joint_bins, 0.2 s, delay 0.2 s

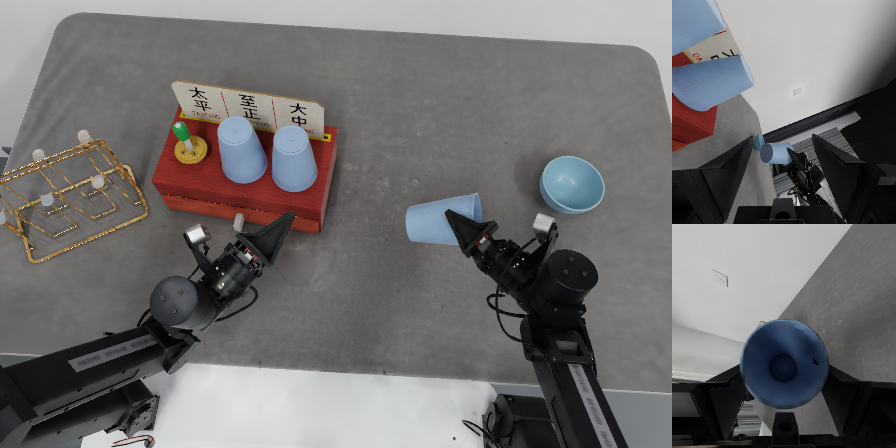R joints -1 50 21 15 -41 55, 296 -199 189, 75 62 -23, 11 -46 -88, 75. L joints -41 70 14 67 0 -72, 266 63 230, 75 -64 15, -30 -13 94, 77. Camera -1 -8 876, 38 0 -92, 5 -100 2

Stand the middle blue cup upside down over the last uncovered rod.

161 143 125 163 162 152 156 128 127 126 128 127 127 221
